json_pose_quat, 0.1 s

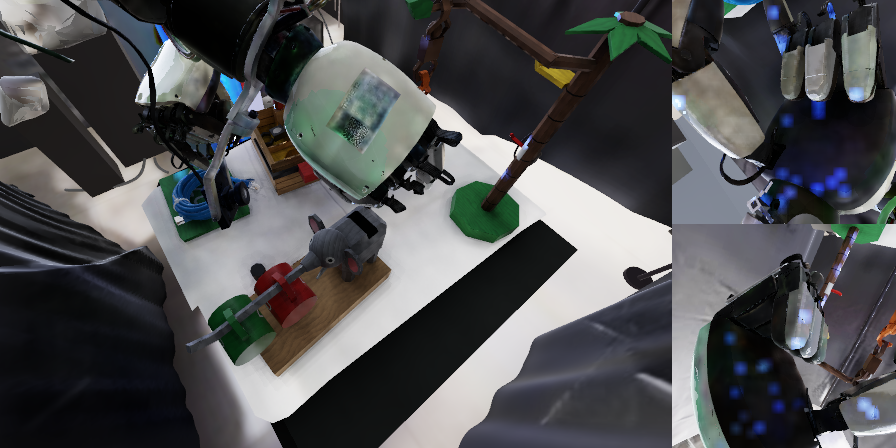R 510 5 167, -17 68 -71, -98 -14 10, 87, tips 9 127 78, 13 13 84, 15 73 13, 34 72 4, 50 73 -9. L 298 -126 72, -30 -28 -91, 56 -83 7, 38, tips 35 -107 68, 35 -42 71, 19 -73 9, 32 -72 -5, 47 -70 -19. Camera 668 -182 402, -41 33 -85, 60 80 2
{"right": {"position": [0.510, 0.005, 0.167], "rotation": [0.212, -0.686, 0.619, 0.317], "gripper": 0.087, "thumb": [0.009, 0.127, 0.078], "index": [0.013, 0.013, 0.084], "middle": [0.015, 0.073, 0.013], "ring": [0.034, 0.072, 0.004], "little": [0.050, 0.073, -0.009]}, "left": {"position": [0.298, -0.126, 0.072], "rotation": [0.093, 0.937, 0.278, -0.187], "gripper": 0.038, "thumb": [0.035, -0.107, 0.068], "index": [0.035, -0.042, 0.071], "middle": [0.019, -0.073, 0.009], "ring": [0.032, -0.072, -0.005], "little": [0.047, -0.070, -0.019]}}

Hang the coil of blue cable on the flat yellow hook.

{"right": {"position": [0.510, 0.004, 0.167], "gripper": 0.092, "thumb": [0.009, 0.126, 0.079], "index": [0.013, 0.013, 0.085]}, "left": {"position": [0.296, -0.132, 0.066], "rotation": [0.098, 0.932, 0.290, -0.195], "gripper": 0.036}}
